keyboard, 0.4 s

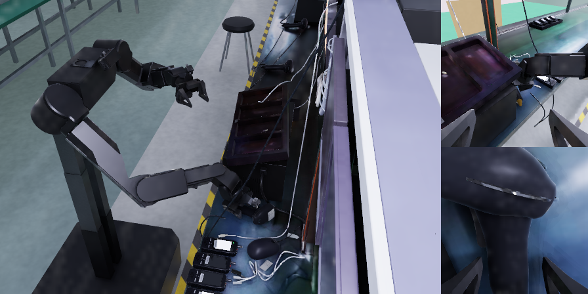R 86 1116 1062, 34 93 11, -54 29 -79, 59. L -85 801 1331, 54 26 -80, -83 0 -56, 72. Base. Camera 1143, 0 61 79, 100 0 0

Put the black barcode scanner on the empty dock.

R> w2 x1
